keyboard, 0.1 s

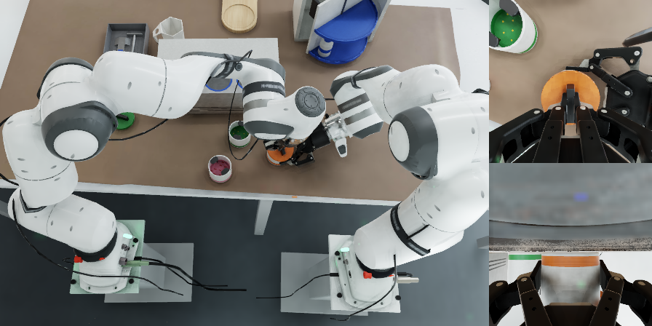R 115 1075 464, -88 40 -26, 28 0 -96, 70. L 120 1017 461, -7 99 14, 94 2 34, 11. Camera 1094, 1 93 37, 100 -1 0

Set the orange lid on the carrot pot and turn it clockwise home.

R> x40 L> f2 w1 k1 x11
